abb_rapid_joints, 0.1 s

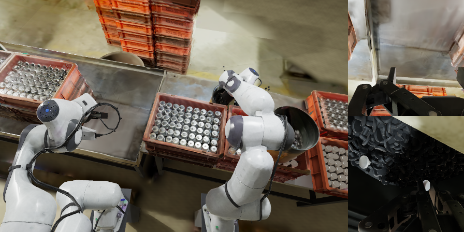R joints -2 24 -5 -108 29 119 -129, 589 -289 136, -10 40 -91, -97 -24 0, 13. L joints 1 -62 8 -161 4 126 4, 347 352 388, 46 -1 -89, 1 100 -1, 88. Camera -84 -37 1192, 49 1 -87, 6 -100 1
T_ROB_R: MoveAbsJ [-1.6,23.8,-5.4,-108.4,28.6,119.2,-129.1], vmax, fine, tool0;
T_ROB_R: g_MoveTo 12.8;
T_ROB_L: MoveAbsJ [1.4,-62.4,7.8,-160.7,4.5,125.5,4.3], vmax, fine, tool0;
T_ROB_L: g_MoveTo 88.4;

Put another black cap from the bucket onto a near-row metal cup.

T_ROB_R: MoveAbsJ [-0.9,25.2,-5.6,-103.1,21.7,114.7,-134.3], vmax, fine, tool0;
T_ROB_R: g_MoveTo 0.0;
